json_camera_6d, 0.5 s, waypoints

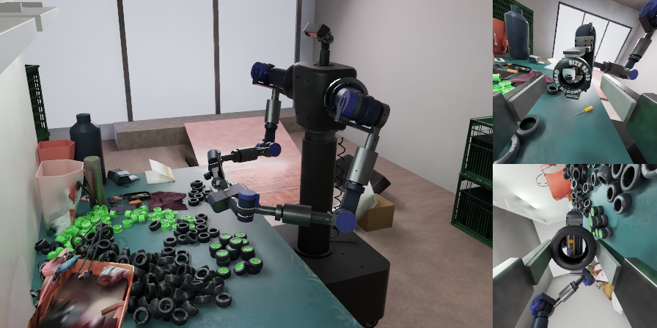R -119 79 1876, 10 42 -90, 24 87 44, 52. L -110 90 1852, -34 -31 89, 91 -35 23, 68. Camera 885, 0 -94 -34
{"right": {"position": [-0.119, 0.079, 1.876], "rotation": [-0.966, 0.259, 0.012, 0.238, 0.867, 0.437], "gripper": 0.052}, "left": {"position": [-0.110, 0.090, 1.852], "rotation": [-0.240, -0.883, -0.404, 0.908, -0.352, 0.229], "gripper": 0.068}}

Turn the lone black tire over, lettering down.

{"right": {"position": [-0.109, 0.088, 1.877], "rotation": [-0.989, 0.066, -0.130, -0.056, 0.654, 0.755], "gripper": 0.041}, "left": {"position": [-0.128, 0.129, 1.784], "rotation": [-0.319, -0.944, -0.082, 0.897, -0.328, 0.296], "gripper": 0.065}}
